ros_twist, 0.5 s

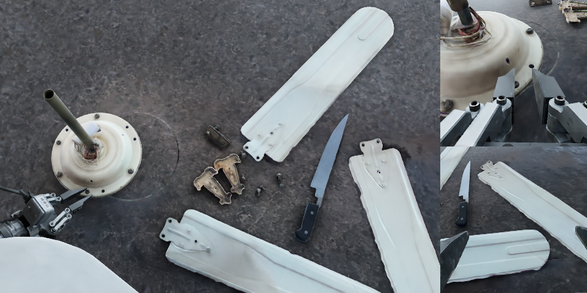R 289 -200 208, 79 15 -60, 16 -99 -3, 101. L 190 390 74, 88 -17 -44, -22 -97 -6, 17. Camera 111 -15 1172, 28 21 -94, 60 -80 0

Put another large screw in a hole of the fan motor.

right_twist: {linear: {x: 0.000, y: 0.000, z: 0.000}, angular: {x: 0.00, y: 0.00, z: 0.00}}
right_gripper: {position: 0.101}
left_twist: {linear: {x: 0.085, y: -0.083, z: -0.008}, angular: {x: 0.39, y: 0.13, z: -0.35}}
left_gripper: {position: 0.017}
